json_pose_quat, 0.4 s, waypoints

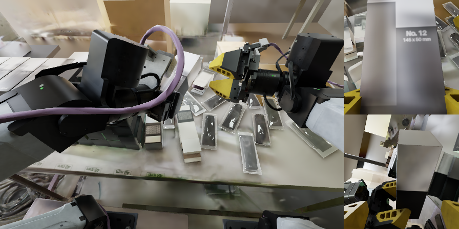R 306 -76 303, 29 95 -8, 28 -16 -95, 72. L 269 45 271, 72 -40 -57, -48 -88 0, 57. Camera -17 -1 550, 62 7 -78, 6 -100 -4
{"right": {"position": [0.306, -0.076, 0.303], "rotation": [0.646, -0.734, -0.008, -0.208], "gripper": 0.072}, "left": {"position": [0.269, 0.045, 0.271], "rotation": [0.117, 0.858, -0.218, 0.449], "gripper": 0.057}}

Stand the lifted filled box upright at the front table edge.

{"right": {"position": [0.305, -0.076, 0.303], "rotation": [0.644, -0.737, -0.007, -0.206]}, "left": {"position": [0.273, 0.045, 0.281], "rotation": [0.117, 0.844, -0.213, 0.478], "gripper": 0.053}}
